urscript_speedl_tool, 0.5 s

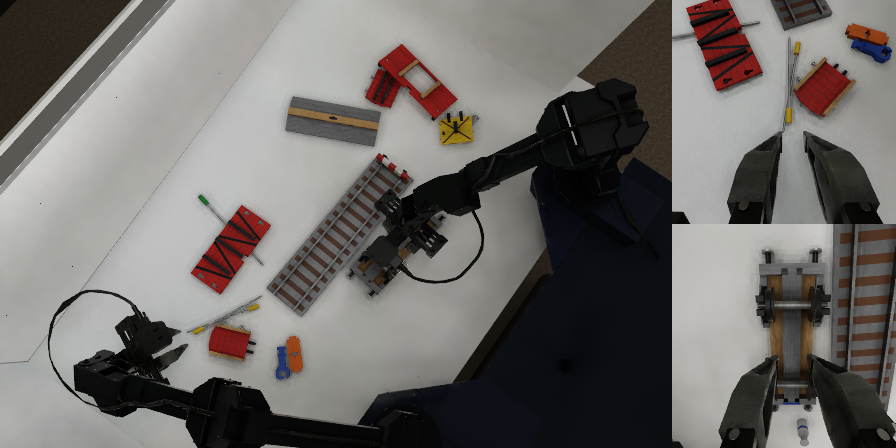R 131 1220 233, -12 98 -13, -73 0 69, 32. L -317 1231 30, 52 80 29, 50 -1 -87, 23. Camera 1280, 0 98 21, 100 0 0

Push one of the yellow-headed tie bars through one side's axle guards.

speedl(in_tool([0.000, 0.000, 0.000, 0.00, 0.00, 0.00]), a=5) # right
rq_move(142) # right
speedl(in_tool([-0.001, 0.001, 0.002, 0.00, 0.00, 0.00]), a=5) # left
rq_move(167) # left
